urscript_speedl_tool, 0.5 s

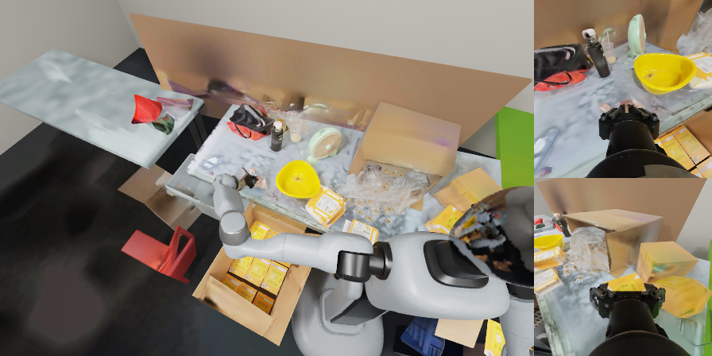R 951 1052 382, -23 60 76, 96 1 28, 102. L -53 1130 669, 46 70 54, 66 14 -74, 10. Camera 1224, 0 86 51, 100 0 0

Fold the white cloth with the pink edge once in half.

speedl(in_tool([0.000, 0.000, 0.000, 0.00, 0.00, 0.00]), a=5) # right
rq_move(0) # right
speedl(in_tool([-0.004, 0.002, 0.002, 0.00, -0.01, 0.00]), a=5) # left
rq_move(244) # left
